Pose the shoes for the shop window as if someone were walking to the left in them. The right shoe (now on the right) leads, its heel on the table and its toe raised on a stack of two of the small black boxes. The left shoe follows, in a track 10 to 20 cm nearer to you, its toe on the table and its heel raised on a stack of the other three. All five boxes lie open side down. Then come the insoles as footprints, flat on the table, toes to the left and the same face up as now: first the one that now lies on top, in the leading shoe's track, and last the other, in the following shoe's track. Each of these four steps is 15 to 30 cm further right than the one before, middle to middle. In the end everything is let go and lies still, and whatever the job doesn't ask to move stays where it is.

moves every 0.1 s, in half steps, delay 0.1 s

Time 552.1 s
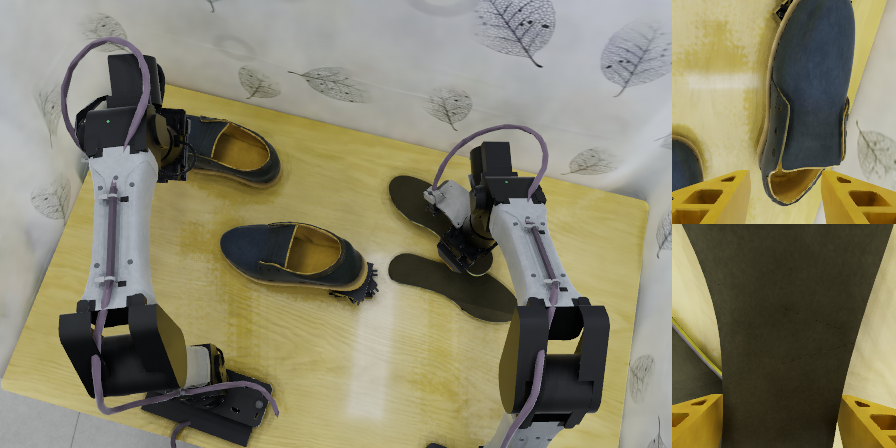C573 R555756321496600501573503568055 L438719348497595533505468594035

R486488557516438512500
R488492555516438514500
R486498547514452513500
R483500538514466513500
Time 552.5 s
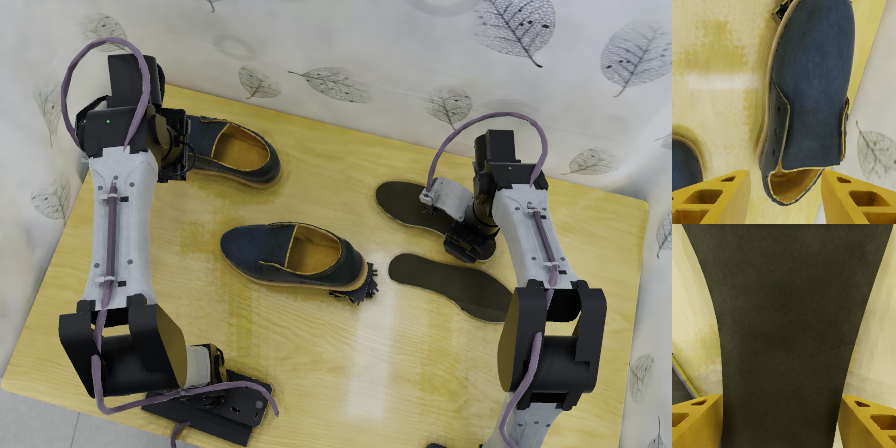C573 R556758326493600500551504586055 L438719348497595533505468594035

R482498534513478511500
R481494532513484511500
R483496531513486511500
R483498529511488511500
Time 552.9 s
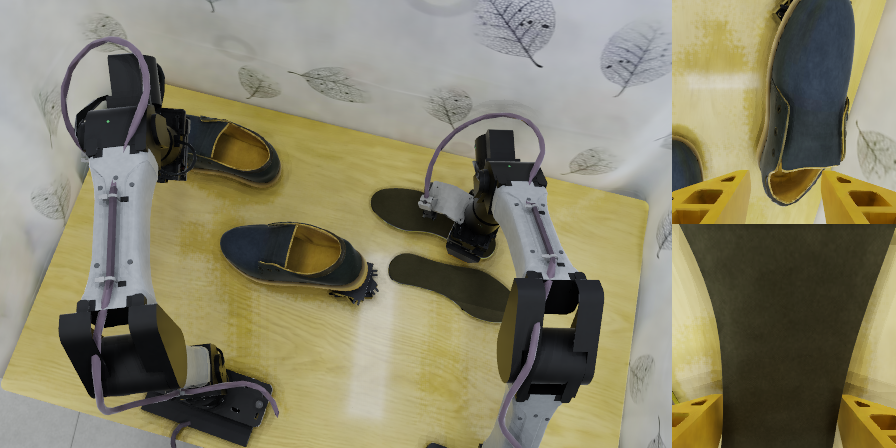C573 R556761327492600499542504591055 L438719348497595533505468594035

R482500527511490511500
R482496525511492510500
R481496524509492510500
R482496519507494511500
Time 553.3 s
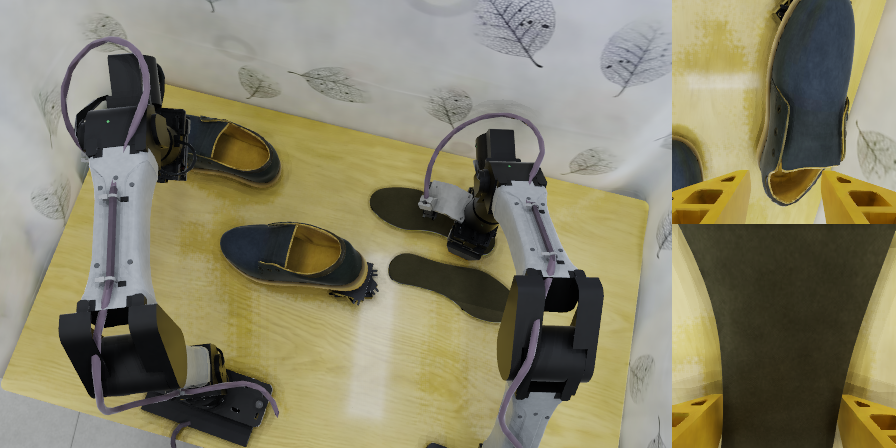C573 R556762328491600501539503592055 L438719348497595533505468594035

R482496519507496511500
R482496519507496511500
R482496519507496511500
R484496517506496509500
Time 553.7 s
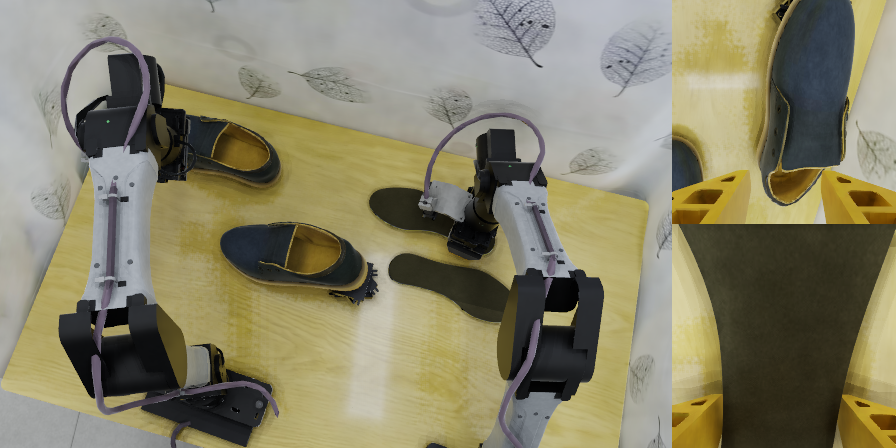C573 R556762329490600502538502593055 L438719348497595533505468594035

R487496512504498507500
R489496507
R493496504
R497496503
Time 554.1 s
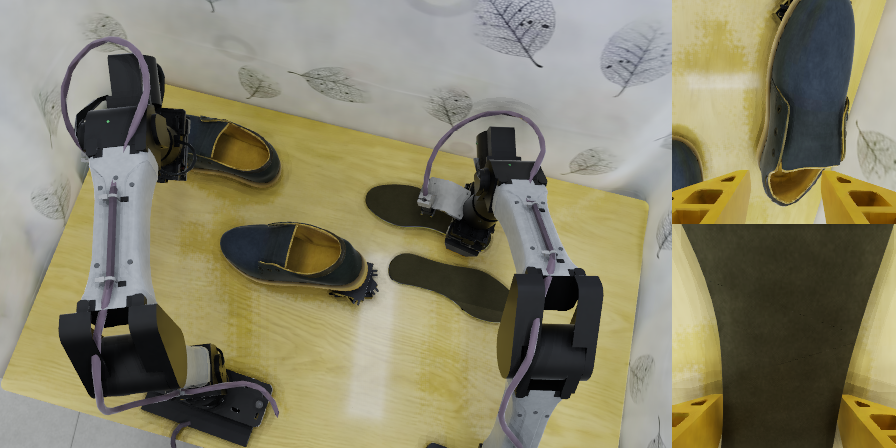C573 R554762330487599503537502593055 L438719348497595533505468594035

R499496502
R501496502
R502496501
R502496501
hold
hold
R502496501
R502496501
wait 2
R501498502501500498525
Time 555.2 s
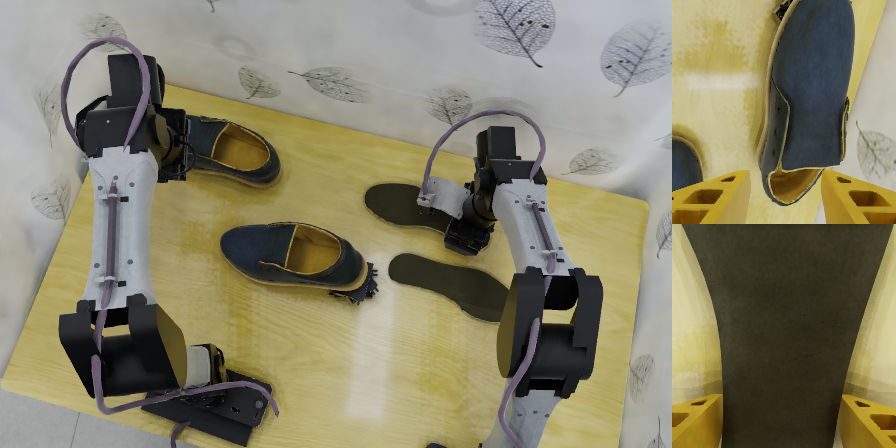C573 R554762331486599504537502593055 L438719348497595533505468594035

R502498501501500498525
R502498499499500498514
hold
hold
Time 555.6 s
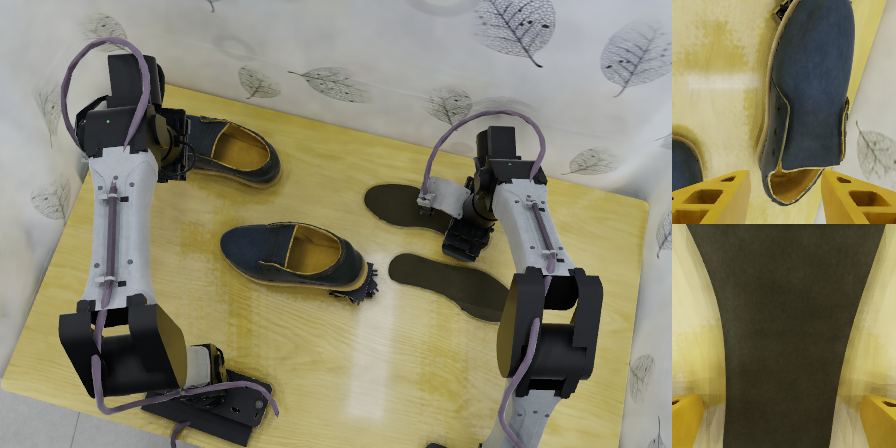C573 R554762331486599504537502593079 L438719348497594533505468594035

hold
R502476506508500500500
R501450512515500500500
R499422502512500499500
R495392495512498499500
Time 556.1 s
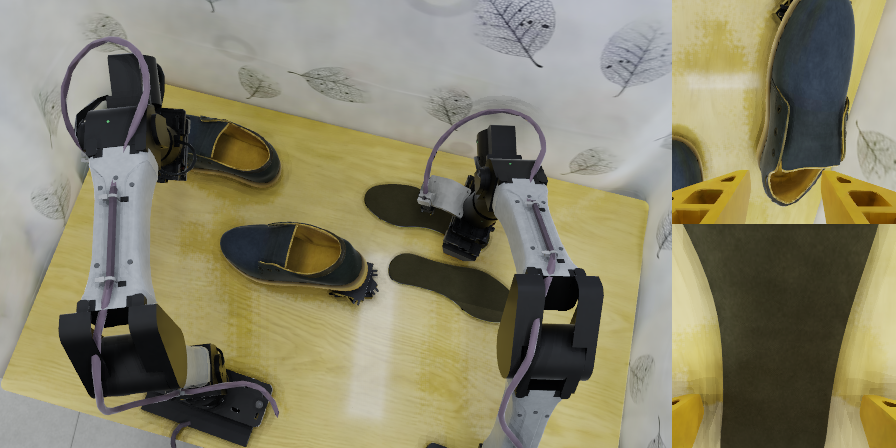C573 R554760331487599505537501593079 L438719348497594533505468594035

R489394474510496499500
R482410455508494500500
R476434440504494501500
R471460423498492501500
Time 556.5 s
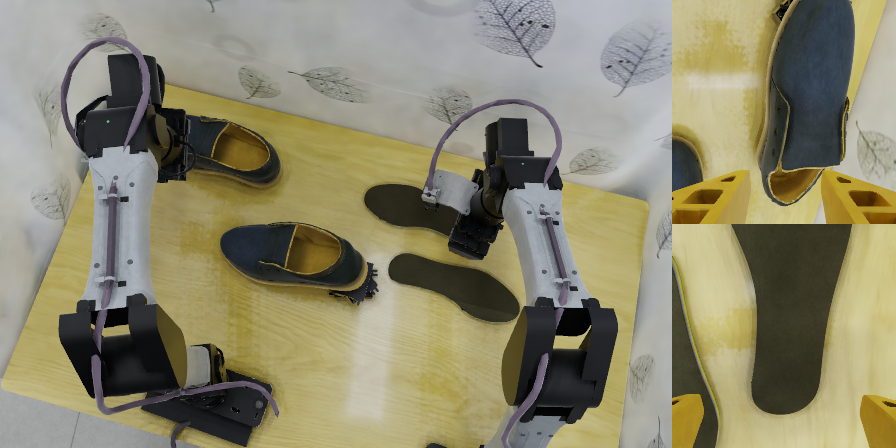C573 R554746328487599509536497593079 L438719348497594533505468594035

R471478421496492501500
R474484426494492500500
R477484438496492501500
R484486455498494501500
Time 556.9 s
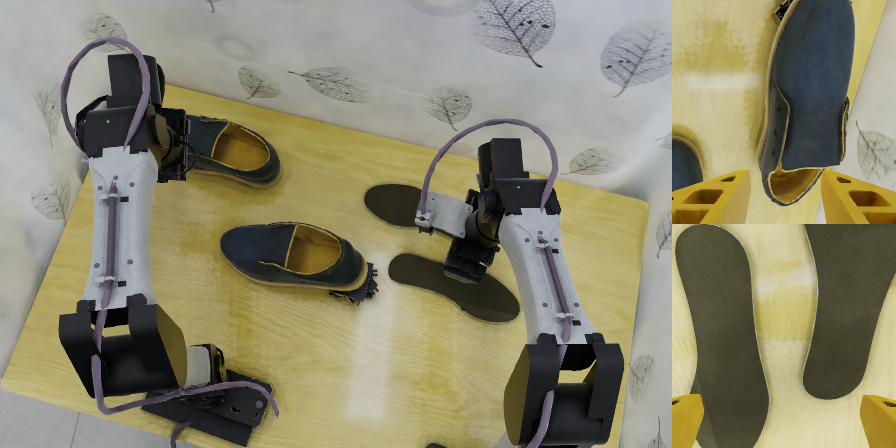C573 R550742317487599506533499594079 L438719348497594533505468594035

R485498460
R485506465
R483510467498496501500
R485508475
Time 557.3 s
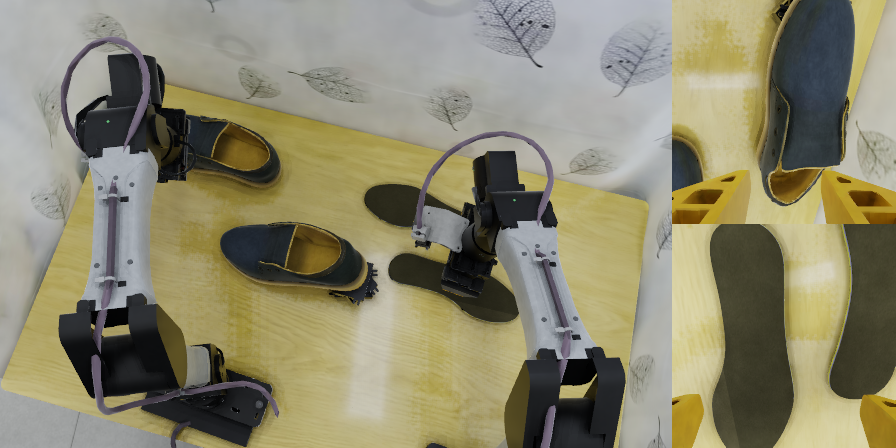C573 R549743312487599504531501595079 L438719348497594533505468594035

R488506476
R488504476500498500500
R488504476
R488504478
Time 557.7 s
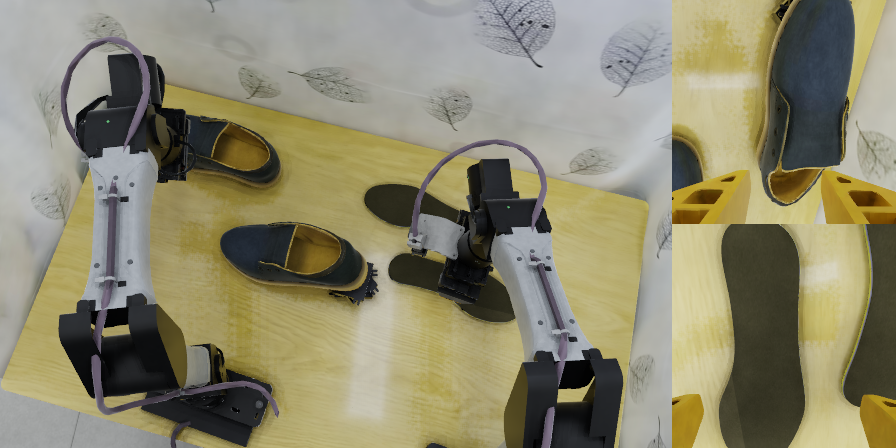C573 R548745310487599503530501595079 L438719348497594533505468594035

R491500482
R492496486
R493494487
R493494487
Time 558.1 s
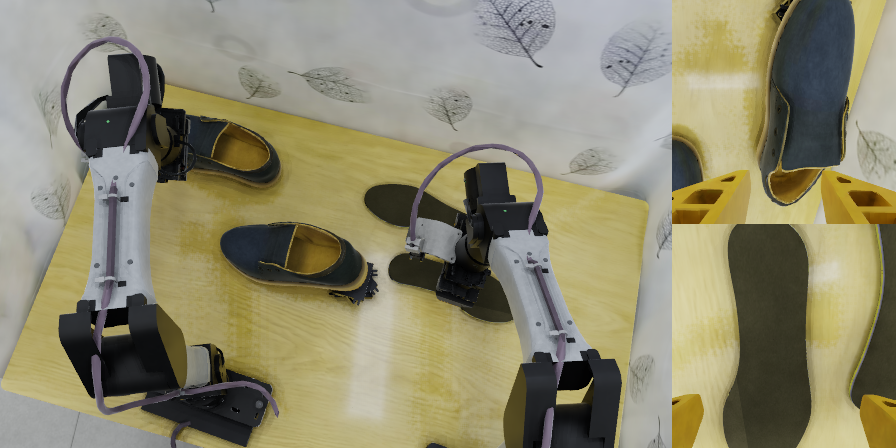C573 R547746309487599502530502595079 L438719348497594533505468594035

R493494487
R496494491
R497498495
hold
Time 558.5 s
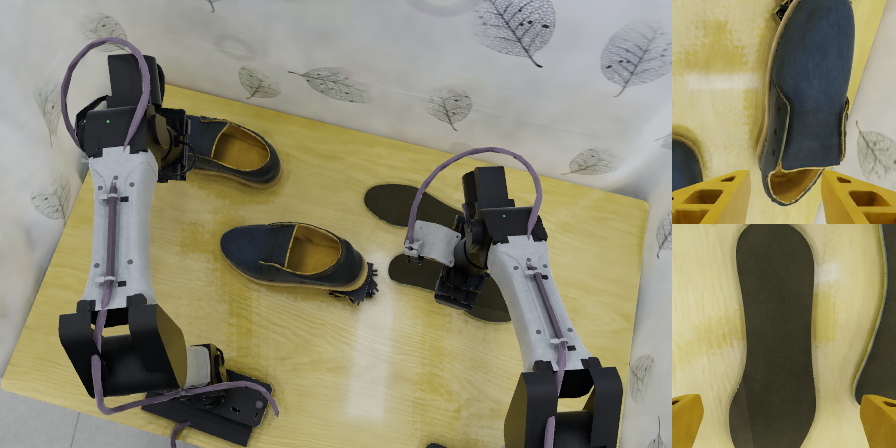C573 R546745308487599503530501595079 L438719348497594533505468594035

hold
hold
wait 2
R496526501
R492548500
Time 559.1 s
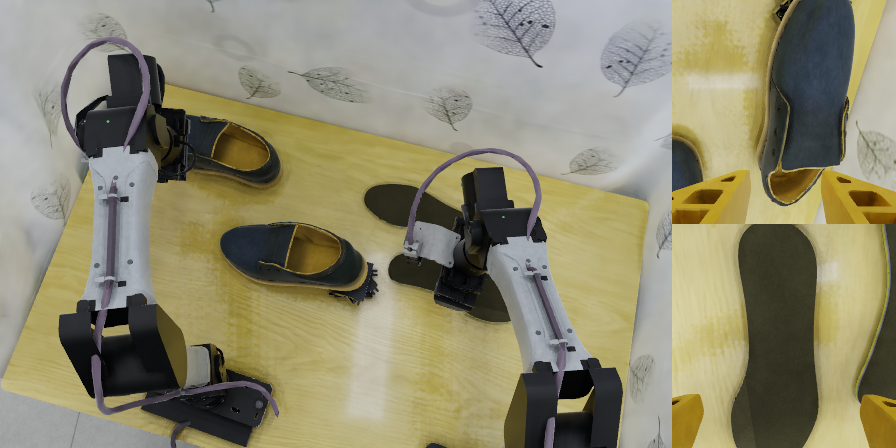C573 R546746308487599504530500595079 L438719348497594533505468594035

R490560494
R494546491492498500500
R496546493492500500500
R497550495492500500500
